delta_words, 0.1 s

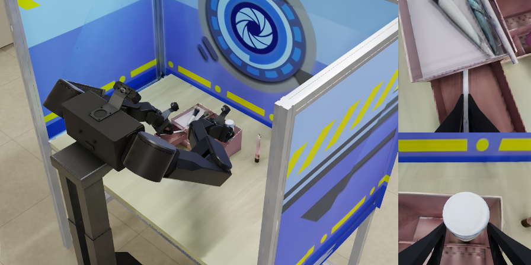R 118 1414 1747, 55 60 59, 73 1 -69, 53. L -121 1429 1766, 50 82 27, 46 1 -89, 5. Camera 1513, 0 63 78, 100 0 0

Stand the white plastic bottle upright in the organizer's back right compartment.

R left 19 up 23 near 21 ccw 2 tipright 1 open 1 L right 4 near 3 tipaway 0 open 13
